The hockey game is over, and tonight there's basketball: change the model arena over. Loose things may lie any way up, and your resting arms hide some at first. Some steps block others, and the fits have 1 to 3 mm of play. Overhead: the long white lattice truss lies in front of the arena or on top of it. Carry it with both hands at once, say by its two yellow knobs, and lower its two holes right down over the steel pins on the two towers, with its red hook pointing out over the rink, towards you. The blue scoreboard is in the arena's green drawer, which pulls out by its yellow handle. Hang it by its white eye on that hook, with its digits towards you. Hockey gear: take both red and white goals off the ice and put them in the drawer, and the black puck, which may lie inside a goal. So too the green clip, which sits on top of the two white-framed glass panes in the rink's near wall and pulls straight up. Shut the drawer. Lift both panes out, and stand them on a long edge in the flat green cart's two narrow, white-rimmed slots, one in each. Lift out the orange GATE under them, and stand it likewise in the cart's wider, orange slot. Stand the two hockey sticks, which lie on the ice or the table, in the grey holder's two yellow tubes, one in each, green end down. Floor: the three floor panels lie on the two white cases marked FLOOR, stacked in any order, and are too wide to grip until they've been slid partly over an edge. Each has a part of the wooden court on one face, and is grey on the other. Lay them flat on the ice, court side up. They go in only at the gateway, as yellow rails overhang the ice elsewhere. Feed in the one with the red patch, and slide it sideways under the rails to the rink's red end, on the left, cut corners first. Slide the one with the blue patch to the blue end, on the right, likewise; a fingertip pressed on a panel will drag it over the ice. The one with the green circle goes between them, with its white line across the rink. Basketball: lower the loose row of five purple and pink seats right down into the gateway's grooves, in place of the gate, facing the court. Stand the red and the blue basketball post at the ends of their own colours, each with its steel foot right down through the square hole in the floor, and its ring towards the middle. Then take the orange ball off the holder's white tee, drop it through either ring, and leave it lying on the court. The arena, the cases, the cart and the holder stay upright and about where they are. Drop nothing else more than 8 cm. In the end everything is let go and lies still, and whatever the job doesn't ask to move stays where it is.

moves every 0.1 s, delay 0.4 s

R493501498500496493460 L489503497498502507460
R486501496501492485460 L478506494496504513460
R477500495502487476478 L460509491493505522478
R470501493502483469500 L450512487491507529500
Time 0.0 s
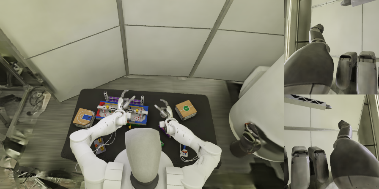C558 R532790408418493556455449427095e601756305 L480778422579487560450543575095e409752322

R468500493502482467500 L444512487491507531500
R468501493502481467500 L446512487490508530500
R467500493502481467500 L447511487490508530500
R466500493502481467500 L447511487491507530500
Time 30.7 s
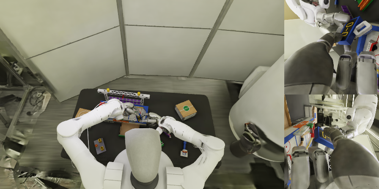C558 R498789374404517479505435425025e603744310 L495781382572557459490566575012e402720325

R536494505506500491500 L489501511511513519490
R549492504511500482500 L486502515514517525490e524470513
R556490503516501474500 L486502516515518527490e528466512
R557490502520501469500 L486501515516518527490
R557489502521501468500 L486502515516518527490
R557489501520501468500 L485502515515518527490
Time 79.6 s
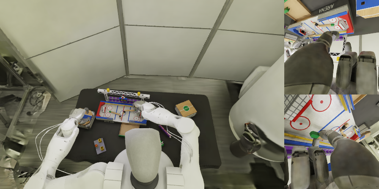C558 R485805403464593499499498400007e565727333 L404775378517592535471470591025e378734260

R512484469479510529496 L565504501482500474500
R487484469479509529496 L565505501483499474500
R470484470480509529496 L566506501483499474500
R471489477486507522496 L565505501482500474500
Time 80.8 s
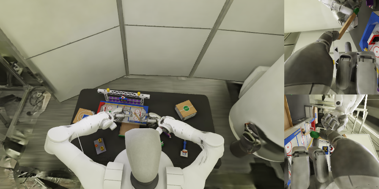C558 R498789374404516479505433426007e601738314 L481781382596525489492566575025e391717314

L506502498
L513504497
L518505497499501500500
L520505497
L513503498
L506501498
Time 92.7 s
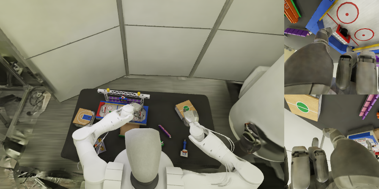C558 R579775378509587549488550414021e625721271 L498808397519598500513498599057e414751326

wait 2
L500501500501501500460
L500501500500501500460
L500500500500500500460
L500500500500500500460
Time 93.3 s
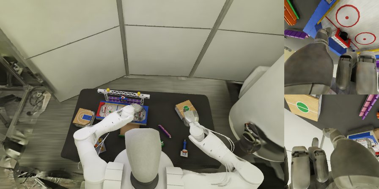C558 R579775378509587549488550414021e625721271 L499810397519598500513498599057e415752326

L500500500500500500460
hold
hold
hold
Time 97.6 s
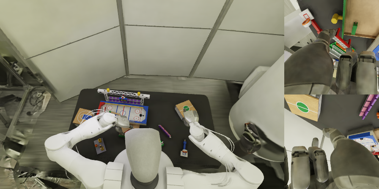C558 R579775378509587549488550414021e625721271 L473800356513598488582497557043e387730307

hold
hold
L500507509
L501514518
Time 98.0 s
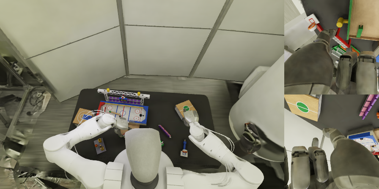C558 R579775378509587549488550414021e625721271 L472801354512598487584497554043e387730307

L502524526499500501490
L501532533
L502531519
L502529503
L500522499e508502508
L500515500e507498507
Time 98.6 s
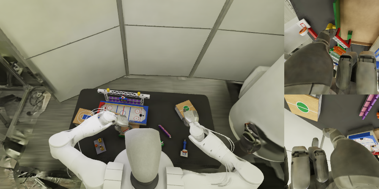C558 R579775378509587549488550414021e625721271 L471809363511598486584498554043e391733312

L501507502
L501504500
L500502500
hold
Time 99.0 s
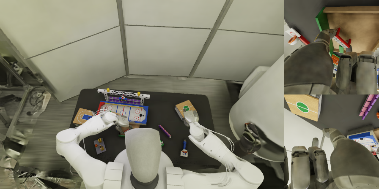C558 R579775378509587549488550414021e625721271 L472819366511598486584499554043e396736317

hold
hold
L501500500500500500520
L501500500500500500520
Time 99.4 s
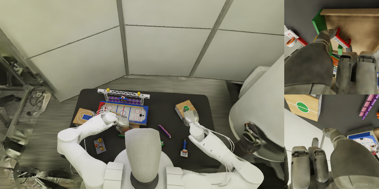C558 R579775378509587549488550414021e625721271 L472821366511598486584498554043e397736318

L500500500500500500517
hold
hold
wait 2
L499491501
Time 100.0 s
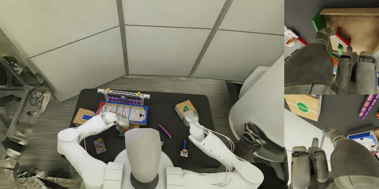C558 R579775378509587549488550414021e625721271 L472821366511598486584498554057e397736318

L498482502
L490469512502494502500
L481460520503489505500
L469465530505481509500
L462474537507474512500
L458480539507472513500
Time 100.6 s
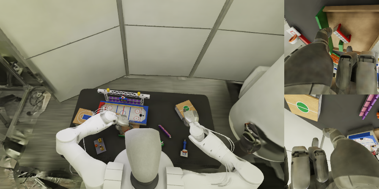C558 R579775378509587549488550414021e625721271 L471815367510599486583499555057e395734317

L458484540507472513500
L457490541508471513500
L457493541508471513500
L458500540507472513500
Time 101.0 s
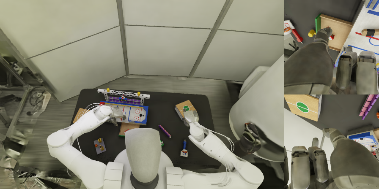C558 R579775378509587549488550414021e625721271 L459804379501600494566504575057e390728312

L460506540507472513500
L473511527505481509500
L486514515502490505500
L494509506501495502500
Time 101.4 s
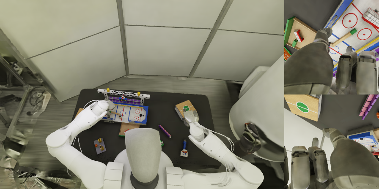C558 R579775378509587549488550414021e625721271 L437799398478598502521503598057e390727312

L500502501
hold
hold
hold
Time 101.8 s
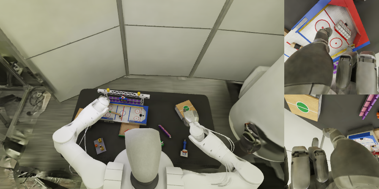C558 R579775378509587549488550414021e625721271 L426803409467594500496498600057e395730318

L498506501
L496512501500501500500
L495516500
L494517500
L497512499
L499506499
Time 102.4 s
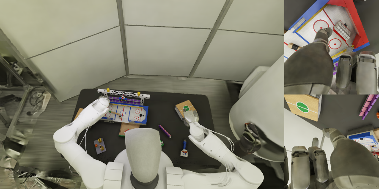C558 R579775378509587549488550414021e625721271 L425804409467594501495498600057e395730318

hold
hold
hold
hold
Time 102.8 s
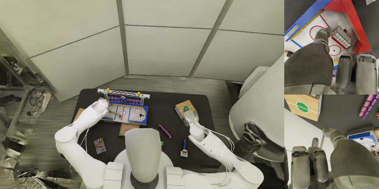C558 R579775378509587549488550414021e625721271 L423810409467594501496498600057e396732318

L500500500500500500460
L500500500500500500460
L500500500500500500460
L500500500500500500460
L500500500500500500460
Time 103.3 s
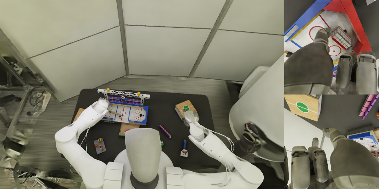C558 R579775378509587549488550414021e625721271 L423811409467594501496498600050e396732318

hold
hold
hold
hold
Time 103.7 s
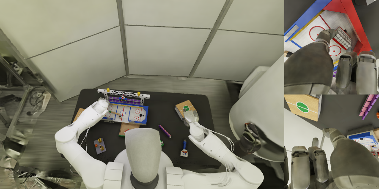C558 R579775378509587549488550414021e625721271 L423811409467594501496498600043e396732318

L500493500
L500487500
L503478496500503500490
L506472490500505500490
L516478472500515500490
L527486456500524500490
L531491452500528500490
L533492453500530500490
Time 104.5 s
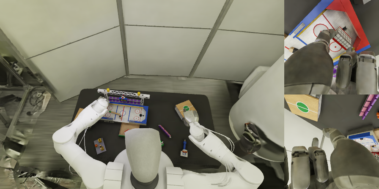C558 R579775378509587549488550414021e625721271 L425804407467594502499498600043e394730316

L536498457500531500490
L538503462500533500490
L539510472500534500490
L540516481500534500490
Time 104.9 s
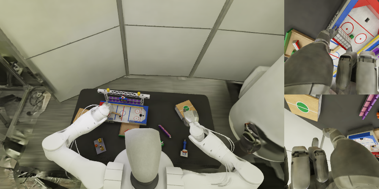C558 R579775378509587549488550414021e625721271 L438798389469594514536498593043e386725307

L542523489500535500490
L542528495500535500490
L532530498500526500490e527498533
L521530500500517500490e526496529
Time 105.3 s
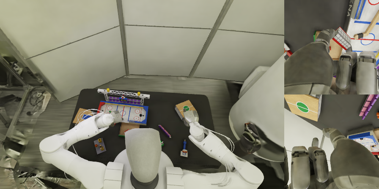C558 R579775378509587549488550414021e625721271 L453800376478594526572498569043e385724304

L510522501500508500490
L503518500
L500511500
L501505500e508489508
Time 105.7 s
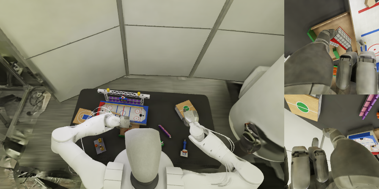C558 R579775378509587549488550414021e625721271 L470813373494594533597498526043e394726317

L501502500e507488507
hold
hold
hold
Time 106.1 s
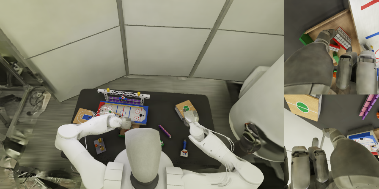C558 R579775378509587549488550414021e625721271 L471819373495594533598498522043e398727321

L499500500500500500520
L500500500500500500520
L500500500500500500517
hold
hold
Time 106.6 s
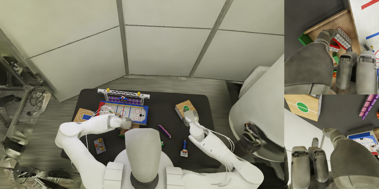C558 R579775378509587549488550414021e625721271 L472819373495594533598498522043e400724323

hold
hold
L501491497
L501482494
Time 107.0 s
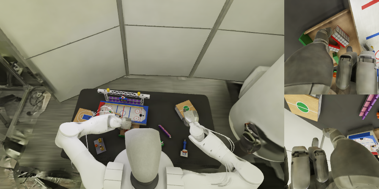C558 R579775378509587549488550414021e625721271 L471819373495594533598498522057e400724323

L511469490498490498500
L522460487494480496500e496480495
L530464496492473493500e505486504
L535471506491468492500
L536485524490468492500
L536498540490469493500
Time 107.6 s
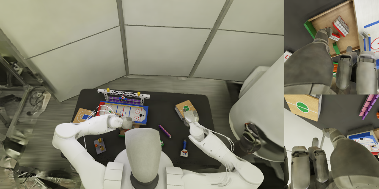C558 R579775378509587549488550414021e625721271 L474812370494595531596497528057e397721320

L533507546491473494500
L529513549493477494500
L520511536495484496500
L513507522497491497500
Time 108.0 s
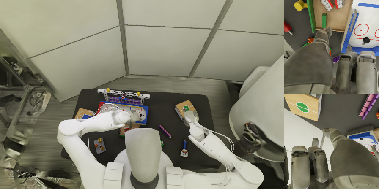C558 R579775378509587549488550414021e625721271 L489800378495599513568494573057e404720326

L506504511498496499500
L503501502
hold
hold
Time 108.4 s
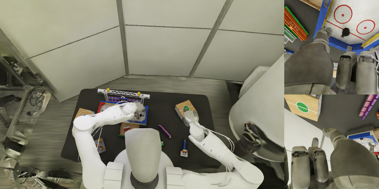C558 R579775378509587549488550414021e625721271 L499804396500600503543497590057e418727335

hold
L500500500500500500477
L500500500500500500477
L500500500500500500491
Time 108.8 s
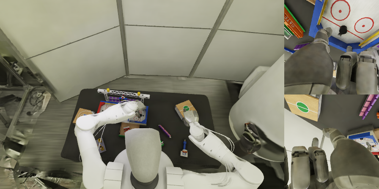C558 R579775378509587549488550414021e625721271 L500804397501600502541498591057e420728336

hold
hold
hold
hold
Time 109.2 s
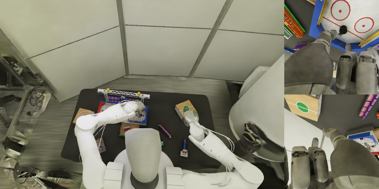C558 R579775378509587549488550414021e625721271 L500804397501600502541498591034e420728336

L500506500
L500513501
L500517500
L500519499
L500513499
L500506500
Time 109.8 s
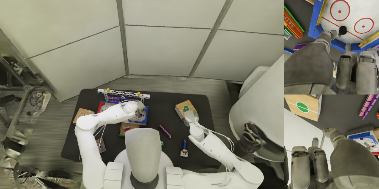C558 R579775378509587549488550414021e625721271 L500806398501600502541498591034e420729336

L500502501
hold
hold
hold
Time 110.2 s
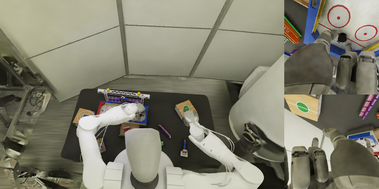C558 R579775378509587549488550414021e625721271 L500812397501600502541498591034e422731336

L500502500500500500490
L500503500500500500490
L500502499500500500495
hold
hold
